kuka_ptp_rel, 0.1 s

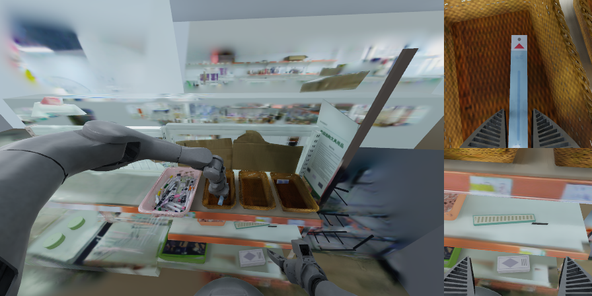R joints -107 -1 3 -142 1 -45 2, 300 -245 -35, 64 0 -77, 1 -100 0, 119. L joints -38 25 120 -91 -141 20 46, 554 27 25, 30 -8 -95, -26 -97 0, 34. Base. Camera 54 24 676, 85 -1 -52, -2 -100 -1

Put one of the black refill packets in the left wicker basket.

L: GRIP(39.3)
